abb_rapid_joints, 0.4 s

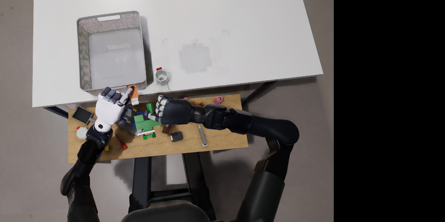R joints -61 -46 53 -23 -43 -4 -11, 387 7 310, 12 78 -61, -20 62 76, 17, tips -54 92 159, -59 132 171, -48 91 112, -66 101 104, -85 106 97. L joints -37 25 -24 -14 54 -1 22, 452 46 353, 69 -72 -4, -8 -12 99, 26, tips -5 95 163, -6 148 169, 13 109 112, 26 107 111, 47 108 113. Camera 208 -24 1061, 22 -3 -97, -16 -99 -1
T_ROB_R: MoveAbsJ [-60.7,-45.7,52.8,-23.5,-43.1,-4.2,-10.7], vmax, fine, tool0;
T_ROB_R: g_MoveTo 16.9;
T_ROB_R: Set_thumb [-54.0,92.5,158.6];
T_ROB_R: Set_index [-58.6,131.9,170.7];
T_ROB_R: Set_middle [-48.0,90.7,112.0];
T_ROB_R: Set_ring [-65.8,100.6,103.9];
T_ROB_R: Set_little [-84.5,105.7,96.6];
T_ROB_L: MoveAbsJ [-37.2,25.2,-24.1,-14.0,54.1,-0.8,22.0], vmax, fine, tool0;
T_ROB_L: g_MoveTo 26.3;
T_ROB_L: Set_thumb [-4.7,94.5,162.5];
T_ROB_L: Set_index [-5.7,147.6,169.5];
T_ROB_L: Set_middle [12.7,109.1,112.4];
T_ROB_L: Set_ring [26.4,106.5,111.1];
T_ROB_L: Set_little [46.8,108.4,113.3];

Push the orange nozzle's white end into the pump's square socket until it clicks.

T_ROB_R: g_MoveTo 0.0;
T_ROB_R: Set_thumb [-54.0,92.3,158.7];
T_ROB_R: Set_index [-58.6,131.7,170.6];
T_ROB_R: Set_middle [-48.0,90.7,111.9];
T_ROB_L: MoveAbsJ [-35.6,25.5,-24.8,-13.6,56.5,-1.2,23.4], vmax, fine, tool0;
T_ROB_L: g_MoveTo 0.0;
T_ROB_L: Set_index [-5.7,147.5,169.4];
